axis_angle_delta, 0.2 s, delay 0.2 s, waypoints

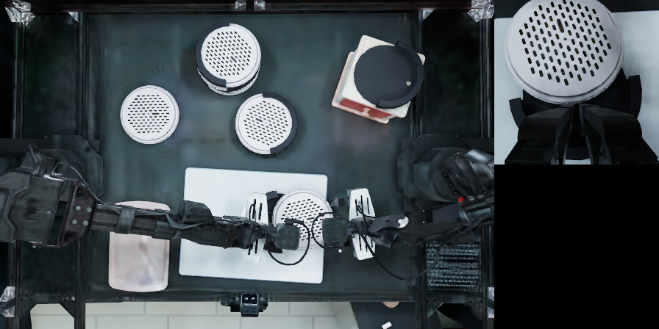R -103 -213 38, -2 36 -93, -100 -9 -2, 51. L -115 -48 32, -5 -47 -88, -99 11 0, 4. Camera 2 -5 867, 3 1 -100, 0 -100 -1

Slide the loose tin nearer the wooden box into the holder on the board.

right position: -0.2 1.4 0.4; rotation: 0.86 0.36 -0.35 3.1; gripper: 5.0
left position: 0.8 -1.2 1.0; rotation: -0.99 0.12 0.11 3.2; gripper: 0.3
